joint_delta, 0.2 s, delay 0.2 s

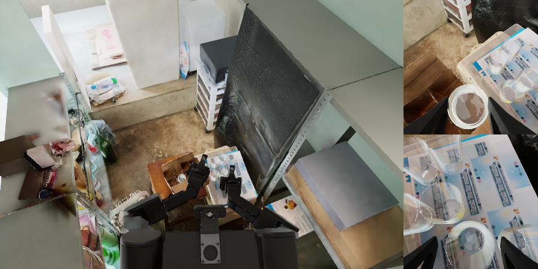R joints -18 23 55 -92 -35 -54 41, 433 -153 -4, 64 -5 -77, -7 -100 0, 67. L joints 31 -15 -66 97 15 44 -60, 462 8 115, 74 -16 -65, -33 -93 -15, 42. Camera -110 39 1289, 55 -3 -84, -3 -100 2

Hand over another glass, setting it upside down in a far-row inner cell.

R500500500500500500500472 L468520529477515543538490
